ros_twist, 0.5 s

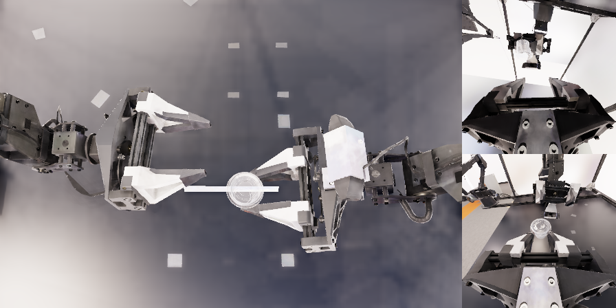R -29 -24 132, -6 96 -28, 99 3 -10, 31. L 16 39 187, -4 -97 24, 99 -8 -15, 60. Camera -161 -4 798, 27 1 -96, 0 -100 -1

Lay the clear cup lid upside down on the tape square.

right_twist: {linear: {x: 0.067, y: 0.010, z: 0.068}, angular: {x: 0.03, y: 0.07, z: -0.16}}
right_gripper: {position: 0.000}
left_twist: {linear: {x: -0.002, y: 0.000, z: -0.004}, angular: {x: 0.02, y: 0.00, z: -0.01}}
left_gripper: {position: 0.060}
